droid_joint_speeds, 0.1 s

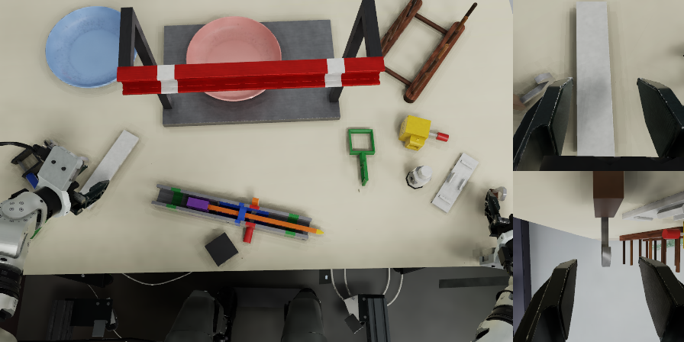R joints -28 -68 36 62 -99 4 -36, 323 -456 58, 86 -12 -49, 14 99 -1, 45. L joints -44 82 -48 18 -66 20 -33, 345 276 59, 60 -38 -70, -52 -86 1, 48. Camera 136 -21 830, 28 1 -96, 2 -100 0

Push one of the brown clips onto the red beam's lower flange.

[0.00, 0.00, 0.00, 0.00, 0.00, 0.00, 0.01, 0.49, -0.04, -0.01, -0.01, 0.02, 0.03, 0.05, -0.08, 0.47]
